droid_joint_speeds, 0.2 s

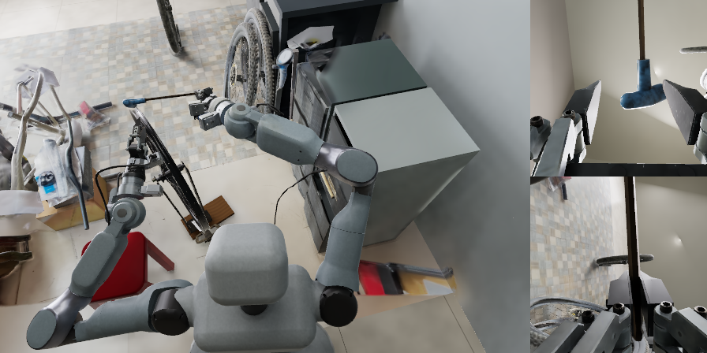R joints -120 -76 107 77 40 -27 -15, 689 194 841, 77 57 -28, 31 4 95, 8. L joints 87 -13 -71 -129 17 28 11, 542 360 839, 97 -3 23, 24 9 -97, 52. Camera -145 -39 1574, 54 0 -84, -3 -100 -2

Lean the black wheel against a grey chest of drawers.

[-0.12, -0.27, -0.13, -0.56, 0.00, -0.14, 0.00, 1.00, 0.00, -0.29, -0.27, 0.32, -0.12, -0.83, 0.31, 0.49]
